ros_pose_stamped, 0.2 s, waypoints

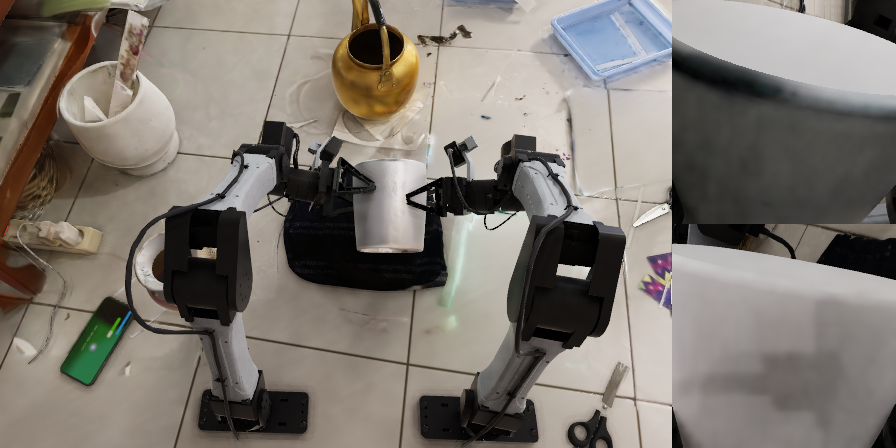R 372 -103 133, 13 94 -33, 43 -35 -83, 98. L 378 6 133, -5 -96 -29, -8 -29 95, 98. Camera 0 -11 861, 40 8 -91, 3 -100 -7
right_pose: {position: {x: 0.3724, y: -0.1025, z: 0.1333}, orientation: {x: -0.802, y: -0.143, z: -0.182, w: 0.551}}
right_gripper: {position: 0.0982}
left_pose: {position: {x: 0.3784, y: 0.0055, z: 0.1333}, orientation: {x: 0.802, y: -0.049, z: 0.005, w: 0.595}}
left_gripper: {position: 0.0982}

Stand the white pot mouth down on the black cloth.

right_pose: {position: {x: 0.3484, y: -0.0829, z: 0.1778}, orientation: {x: -0.740, y: -0.215, z: -0.271, w: 0.576}}
left_pose: {position: {x: 0.3523, y: -0.0137, z: 0.1787}, orientation: {x: 0.758, y: -0.139, z: 0.072, w: 0.633}}
